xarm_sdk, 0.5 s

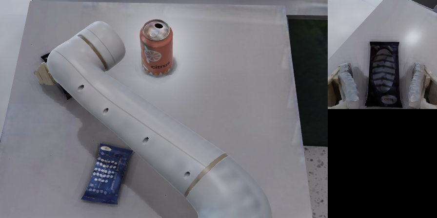R 794 251 26, 50 37 -78, 60 -80 0, 101. Camera 153 -10 926, 52 4 -85, 7 -100 0
arm.set_servo_cartesian([794.3, 250.9, 26.0, 179.8, -38.4, 36.7])
arm.set_gripper_position(478)

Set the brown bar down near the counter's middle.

arm.set_servo_cartesian([794.1, 250.0, 13.9, 179.9, -38.3, 36.6])
arm.set_gripper_position(474)
